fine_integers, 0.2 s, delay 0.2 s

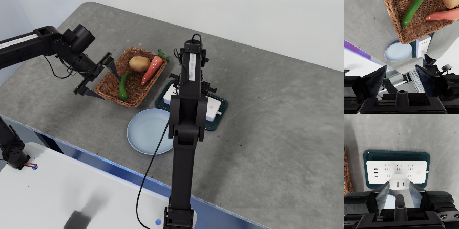R 444 -176 93, 17 -2 -98, -7 -100 0, 47. L 292 64 189, 6 -63 -78, 90 -30 31, 79. Camera -176 -359 926, 51 22 -83, 39 -92 0
44382,-17559,9271,31171,-1128,2715,4730,29190,6419,18916,21018,13645,-4049,7885

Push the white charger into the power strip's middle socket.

44376,-17513,8601,31184,-1106,2698,196,29193,6422,18904,21019,13635,-4051,7952
